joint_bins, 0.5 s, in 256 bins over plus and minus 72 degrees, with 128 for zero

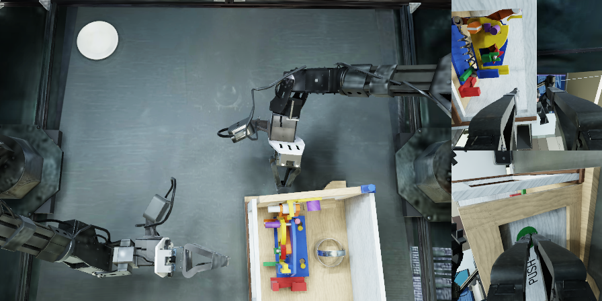R joints -23 19 24 60 80 -45, -51 -107 107, -87 10 -48, 47 -6 -88, 0. L joints -37 22 41 -42 -72 -73, -176 7 156, 4 -100 4, 1 4 100, 31. Camera -122 3 857, 20 0 -98, 1 -100 0

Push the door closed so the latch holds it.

124 127 130 129 127 128 0 128 128 128 128 128 128 132
